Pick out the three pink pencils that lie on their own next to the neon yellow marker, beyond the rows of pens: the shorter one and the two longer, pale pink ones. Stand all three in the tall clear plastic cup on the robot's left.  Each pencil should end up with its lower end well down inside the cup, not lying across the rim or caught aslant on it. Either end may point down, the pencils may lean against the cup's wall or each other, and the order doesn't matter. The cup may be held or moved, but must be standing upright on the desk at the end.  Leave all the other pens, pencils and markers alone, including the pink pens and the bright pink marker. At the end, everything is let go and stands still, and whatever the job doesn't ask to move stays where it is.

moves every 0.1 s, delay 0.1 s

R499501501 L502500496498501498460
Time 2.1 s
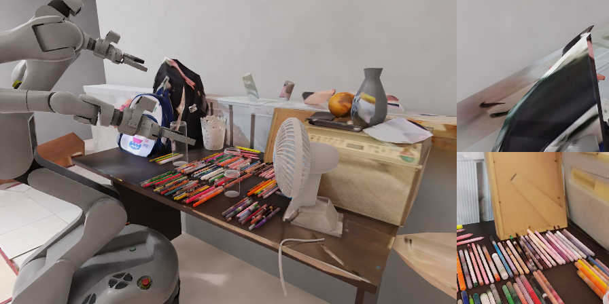C518 R464569508582539542547498412119e313515452 L395507639582539543534528410119e260515591

R498501503500498500500 L503500491496502496460
R496503506501496499500 L507499480492504492460
R494504508502495498500 L511500470488506489460e512533472
R491506512502493498500 L517500462483508486468e515535467
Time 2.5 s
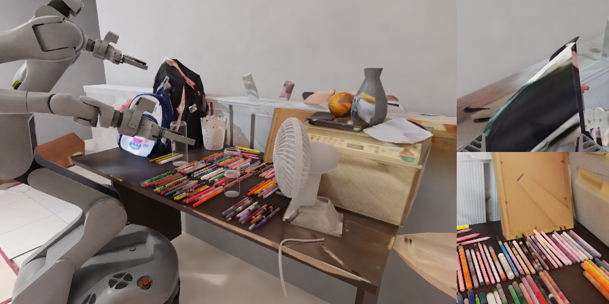C518 R463569510581538546550498413119e314515451 L397507633586536536531518407055e263522588

R489507515502491499500 L522499458479510484492
R487509518503488498500 L526499457477511486500
R487509521504487497500 L529501458476511488500e509513489
R485511523504486497500 L533503462476511492500e498498506
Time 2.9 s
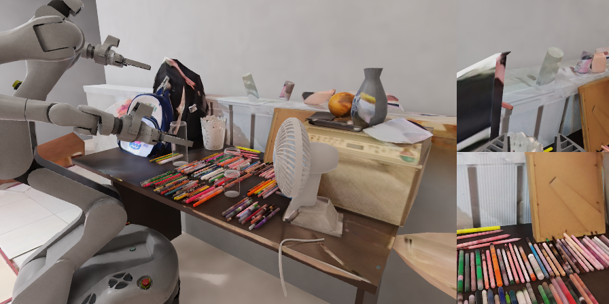C518 R458573517574534558562500421119e316517447 L407508615596526511516484403033e269533580

R485510524504486496500 L536507462477512495500
R485510524504485496500 L539511468479511499500
R485510525504485496500 L543512471481511501500
R485511526504485496500 L549515474485510504500
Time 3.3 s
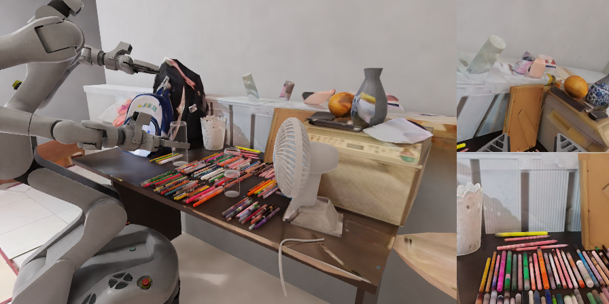C518 R451578527562528574577501436119e322523442 L423511598597520486497451413033e272532593

R484510528504486497500 L554517476488509506500
R484510532504487497500 L557518480492506508500
R485510534504488497500 L559518484496505508500
R487511534503490497500 L556516489501503508500
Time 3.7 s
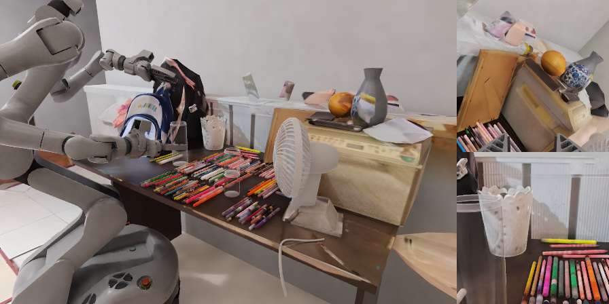C518 R444583538547521586587501451119e329531440 L444520586592526470493436424033e288526623

R489509533502492497500 L553514495504500508500
R492507529502495498500 L546510500507498506500
R494505526501497499500 L542505504509497505500
R496504521 L540503504511496505500
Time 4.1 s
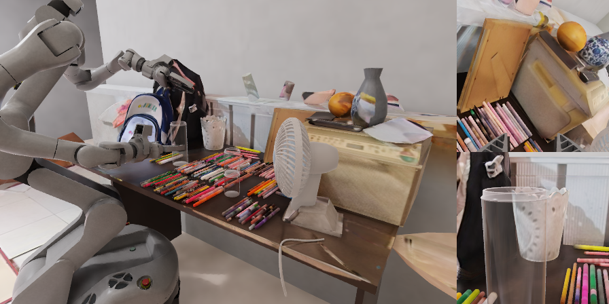C518 R439587550539518590592500460119e334537442 L463532580587539470501437422033e314514643

R498504516 L542498505512496504500
R499504511 L539493503511496502500e566500508
R500503507 L533496500510496503500e561493504
R500502503 L524494502508496502500
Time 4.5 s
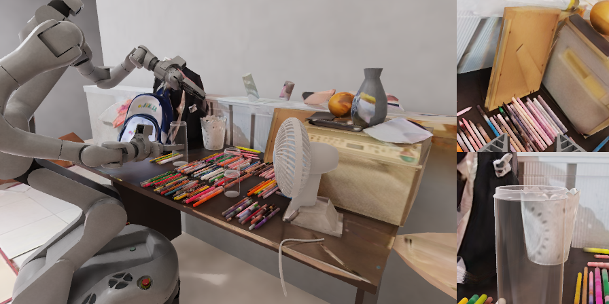C518 R438588556538517591592500461119e335539444 L475539579583552480511450414033e338511649

R500501501 L518491502506497500500
L512491505504498499500
L509488509503498498500
L504496505e504486503
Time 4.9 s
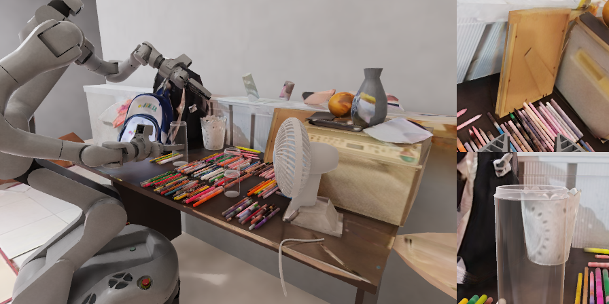C518 R438588557539517591592500461119e335540445 L481539579582555486514457411033e350503650

L503497504e502490502
L502495502
L501497500
hold
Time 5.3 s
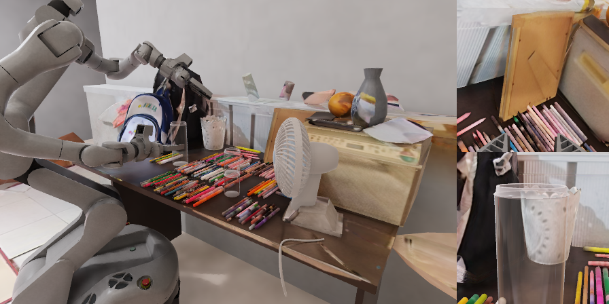C518 R438588557539518591592500461119e335540445 L481538580582555487515457411033e351500651

hold
hold
hold
hold
hold
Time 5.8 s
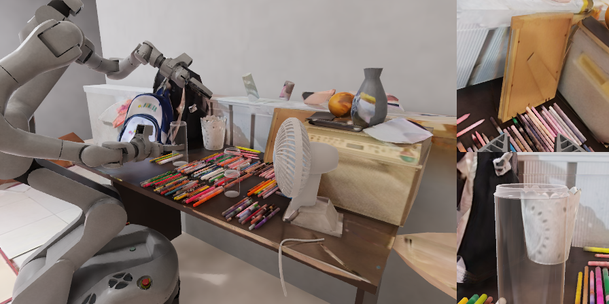C518 R438588557539518591592500461119e335540445 L482538580582555487515457411033e351500651

hold
R502500505
R504500509
R510500520
R515500529
R517501532
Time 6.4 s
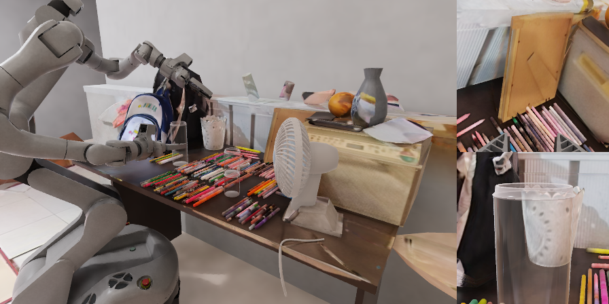C518 R440589563538518591592500461119e337543448 L482538580582555487515457411033e351500651

R517504532
R513504524
R510502515
R505501506
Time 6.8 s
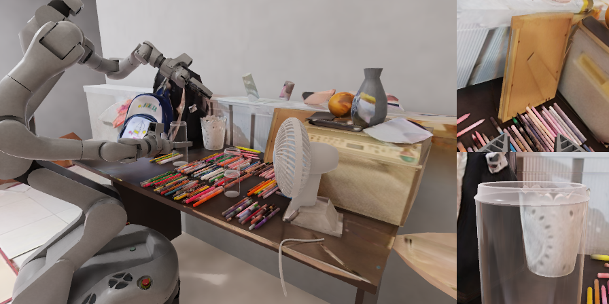C518 R446590574539518591592500461119e342549454 L482538580582555487515457411033e351500651

R502501502
hold
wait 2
R500501499500499500495 L502503500500500502500
R500501500500499500495 L504506500500500503500
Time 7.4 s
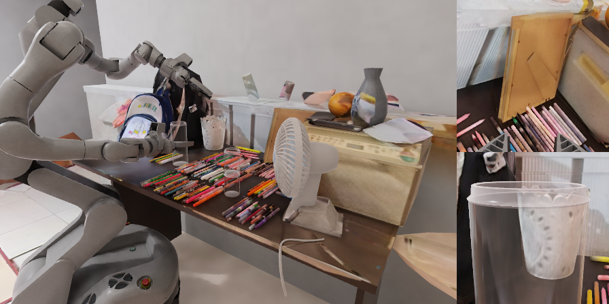C518 R446590575539518591592500461118e343550455 L482538580582555487515457411033e352499651

R500500499500500500490 L509514502501499507500
R500499499501500500490 L512519502502498509500e529463500
R500499499501500500490 L523508511505496506500
R500499499500500500490 L527507513508495505500
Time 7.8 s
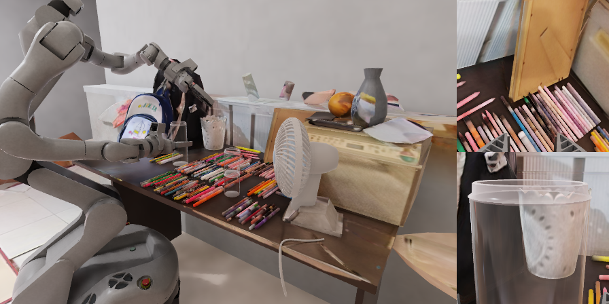C518 R446590575538517591592500461103e343550455 L484548579576565489521461410033e360491650

R501499499500500500490 L526508514511494503500e547438481
R500501499500500500490 L528499516513493499500
R499502500500500500490 L530494518517493496500
R500500500500500500490 L527501519521494497500e556430438
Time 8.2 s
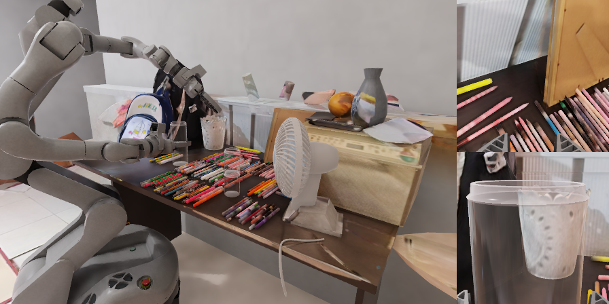C518 R446590575538517591592500461087e343550455 L491557586571570506531477408033e378471641

R500495500500500500490 L531502522525496498500e557440419
R500490500500500500490 L535506522528498499500
R500481500501500502495 L536527519523505502500
R501473499502500505495 L535545516516511506500e527516458
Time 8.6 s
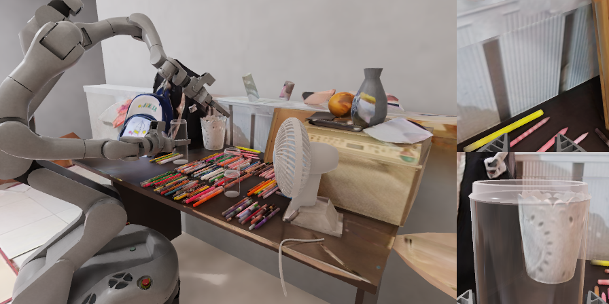C518 R446587575538517591592501461083e343550455 L502564597570563533536508407033e398454615

R503480499505501512495 L530559513504516510500e514521487
R504491499507501518505 L529560505495519511500
R505499499508501520500 L522556508491517512500
R508499500508501520500 L517552507491515513500
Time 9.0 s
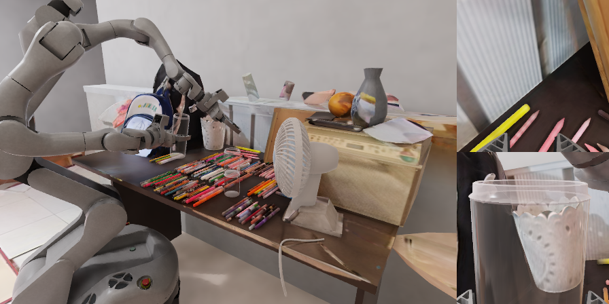C518 R447581574536517592590521461083e342550456 L515586600569570518511514402033e404462608

R508500500508502521500 L514543505492513513500
R507499501509502521500 L511538502494511512500e511538488
R507499501509501521500 L508530500496508509500e510536484
R508501501509501521500 L502529501496505509500
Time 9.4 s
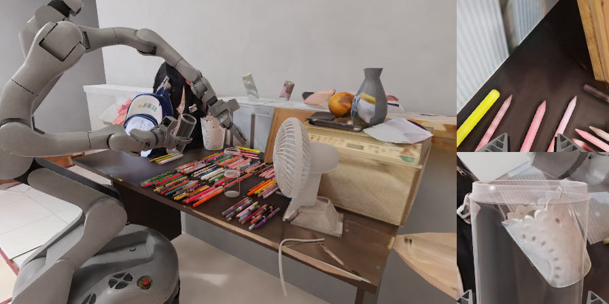C518 R450581573533516593578552464083e345552462 L522600601559581498491504400033e408473605

R507500501509501521500 L501518498498504506500
R507500501509501521500 L501512498499502504500
R507501501508501520500 L499507498
R507501501508501520500 L498504498
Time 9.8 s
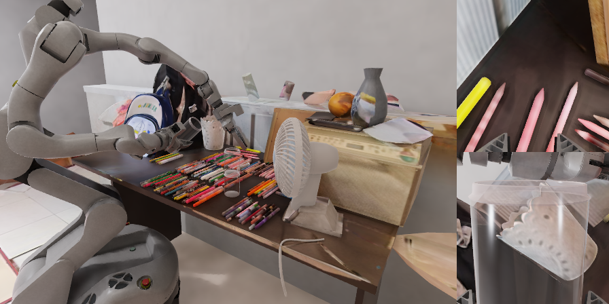C518 R452581573530513595557577471083e349555469 L523606601553585493486500401033e410483599

R506500502507501517500 L498503498
R505500502506501513500 L498502499
R503499502504500509500 L498502499
R502500502503500506500 L498502500
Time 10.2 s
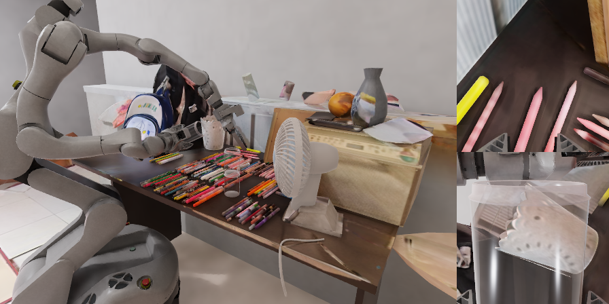C518 R454582573529511595539590478083e353557475 L523607601552585493486500401033e410483598

R502499502e503501497
Re502501495
hold
hold
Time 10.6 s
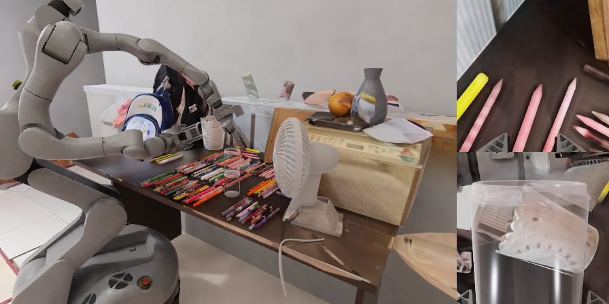C518 R455582572528510595535591480083e354558476 L523607601552585493486500401033e410483598

R499500502
R500500501
hold
hold
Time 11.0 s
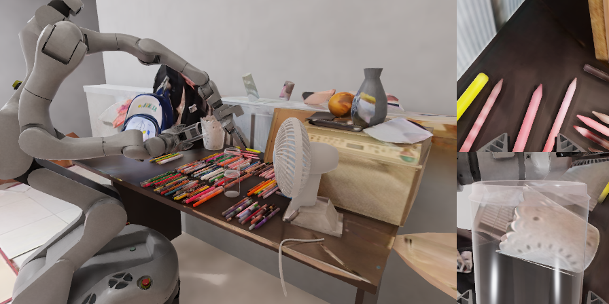C518 R455582573528510595535591480083e354558476 L523607601552585493486500401033e410484598

L507501499500500496489
L513503498499500493489
L522507497498500489494
L529510497498500486500
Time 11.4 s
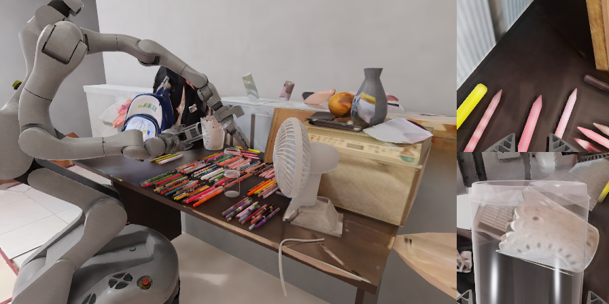C518 R455582573528510595535591480083e354558476 L527608600557582492486500401021e410486599

L522512497498500488500
L511514495499501493500
L504512496499501497500
L502508497
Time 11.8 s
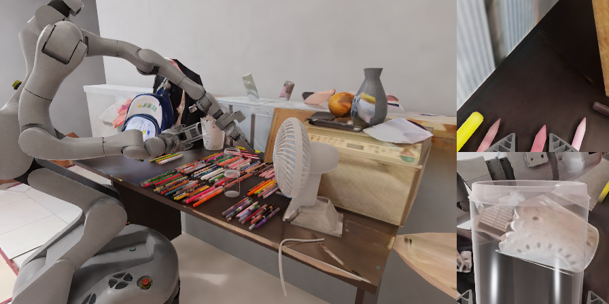C518 R455582573528510595535591480083e354558476 L534612600568573491486500401021e409495598

L501504498
L501501498
hold
hold
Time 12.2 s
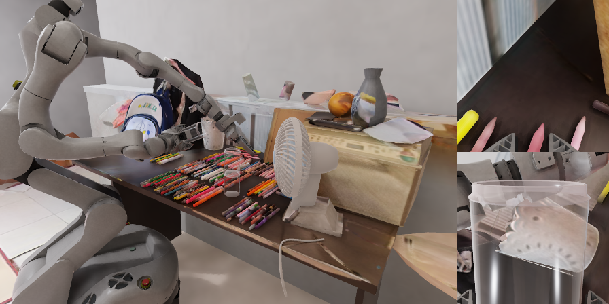C518 R455582573528510595535591480083e354558476 L535614599568573490486499401021e409498596

hold
L499501499
L500502500
hold
L500502500
L499502499
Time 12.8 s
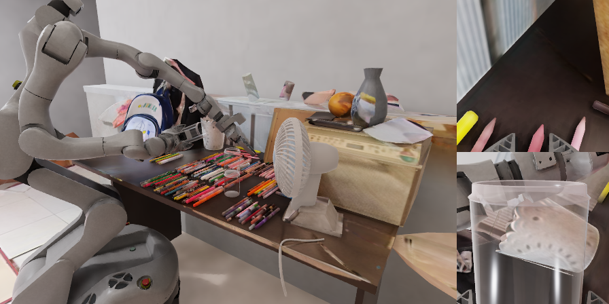C518 R455582573528510595535591480083e354558476 L535614599568572490486499401021e409499595

L499503499
L500500500
hold
hold
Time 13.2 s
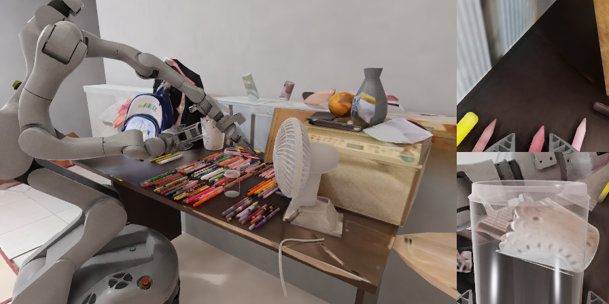C518 R455582573528510595535591480083e354558476 L535614599568572490486499401021e409499595

hold
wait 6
L500500500500500500484
L500500500500500500484
L501500500500500499495
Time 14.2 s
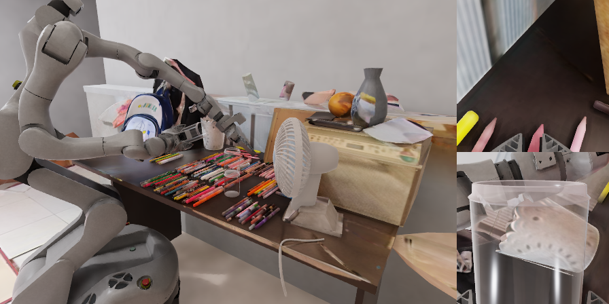C518 R455582573528510595535591480083e354558476 L535614599568573490486500401010e409499595

hold
hold
hold
hold
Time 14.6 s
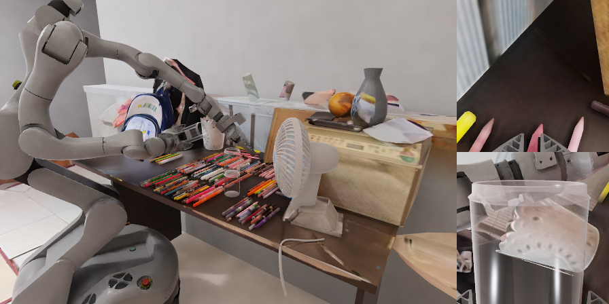C518 R455582573528510595535591480083e354558476 L535614599568572490486499401008e409499595

hold
hold
hold
L499495500500499501495
L499491499500499501509
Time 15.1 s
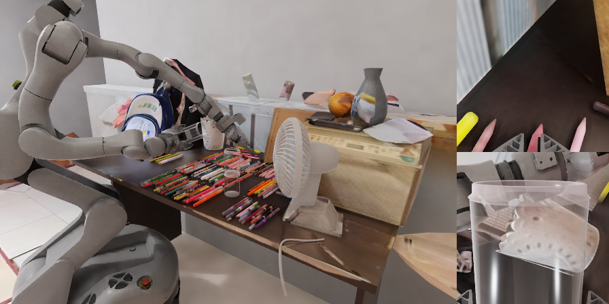C518 R455582573528510595535591480083e354558476 L535614599568572490486500401008e409497596

L498478497500497504500
L497468496500494506500
L496458480501496504500
L493455465500499503500
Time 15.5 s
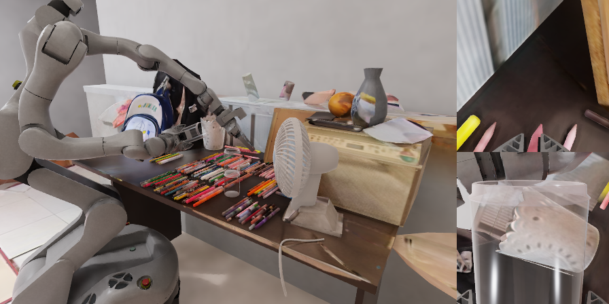C518 R455582573528510595535591480083e354558476 L533604596564576495492500400008e410486599

L493457452499503500500
L493460448500504498500e494469514
L493462444499505497500e494476513
L490467448499505498500
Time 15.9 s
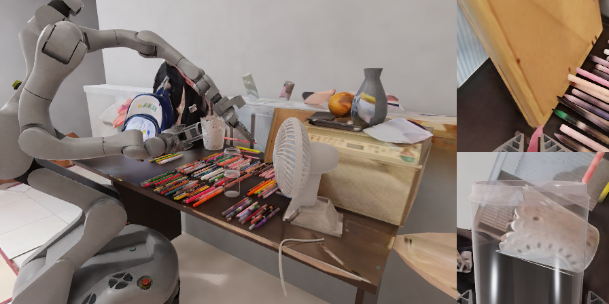C518 R455582573528510595535591480083e354558476 L530590577565576492488500401008e409472602

L489466447500505497500
L488464444499505496500
L478469445499506497500e494486509
L471472448499505497500e493490514
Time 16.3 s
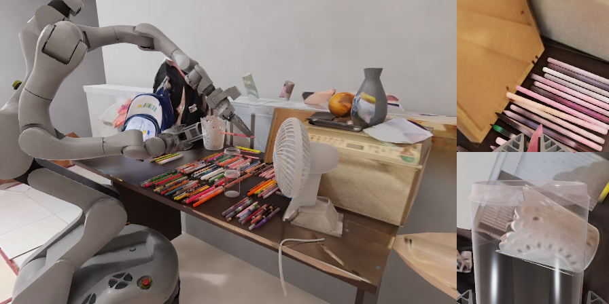C518 R455582573528510595535591480083e354558476 L524575552568572485479500402008e407464604

L467483462499504499500
L469487469499504499500
L479489480
L487492487e497501507
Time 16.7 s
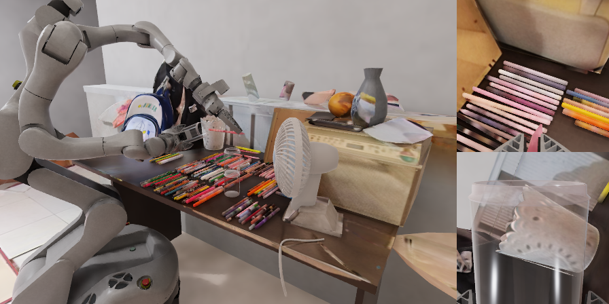C518 R455582573528510595535591480083e354558476 L513570541568571482475499403008e405461607

L494496494e498504506
L496502499
L498502500
hold
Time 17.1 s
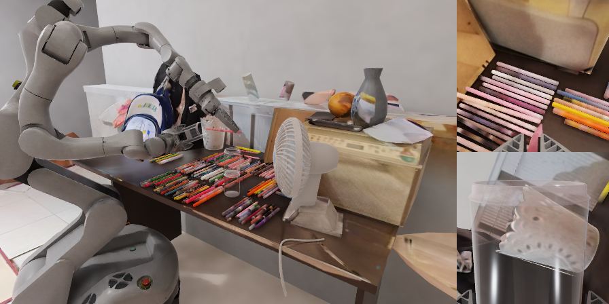C518 R455582573528510595535591480083e354558476 L510569538568571482475499403008e404462609

hold
L496501501
L493502503
L486504508
L480505512
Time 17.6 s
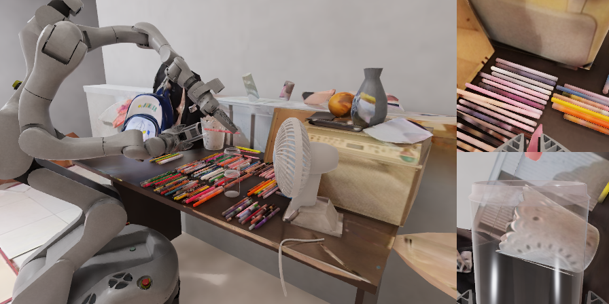C518 R455582573528510595535591480083e354558476 L508570539568571481474499403008e403462611

L475506515
L472506517500500499500e486507527
L471507518e485509529
L469510518
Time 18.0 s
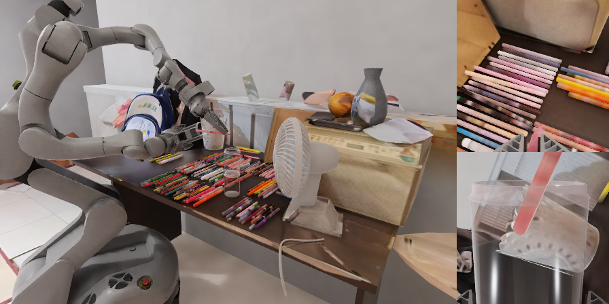C518 R455582573528510595535591480083e354558476 L497572545568570482474500404008e399463619

L472509516
L476506514
L484503510
L490501507
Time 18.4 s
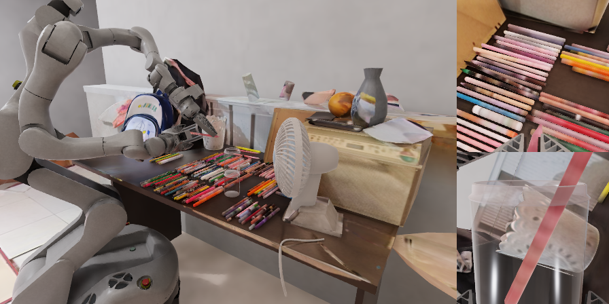C518 R455582573528510595535591480083e354558476 L486576550568571481474500404008e394465627

L497499504
L500499502
L502498501
L501499500
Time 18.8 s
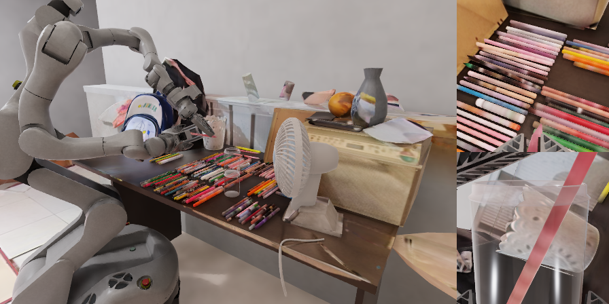C518 R455582573528510595535591480083e354558476 L485576552568571481474500403008e393466629

hold
hold
hold
L500499500501500500514
L500500500501500500510
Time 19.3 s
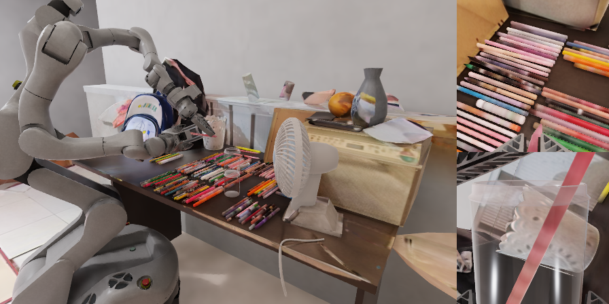C518 R455582573528510595535591480083e354558476 L485576552569571482474500403011e393466629

L500500499500500500505
hold
hold
hold
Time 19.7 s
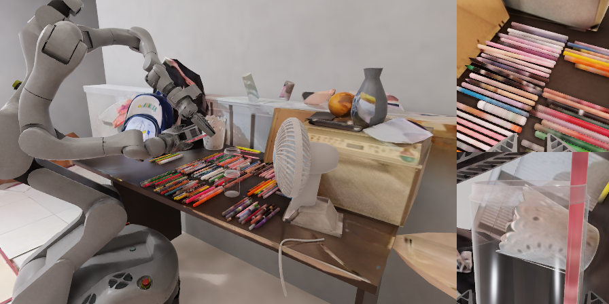C518 R455582573528510595535591480083e354558476 L485576552569570482474500403018e393465629

hold
hold
L504497501500498500500
L509494502500496500500
